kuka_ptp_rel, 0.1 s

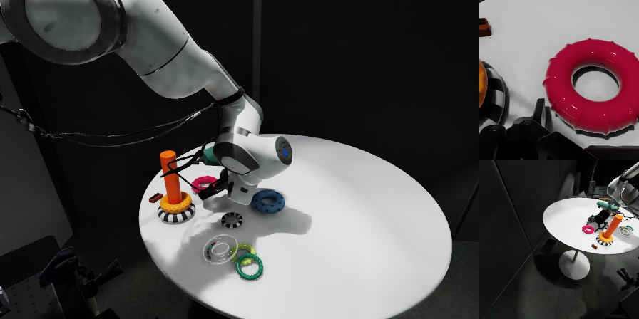R joints -7 48 0 -97 55 115 41, 609 102 8, -10 75 -65, 99 11 -2, 88. Camera 192 -493 508, 60 65 -47, 73 -68 -1

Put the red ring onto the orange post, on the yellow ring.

PTP_REL {A1 0.00, A2 0.01, A3 -0.03, A4 0.07, A5 -0.12, A6 -0.04, A7 -0.03}
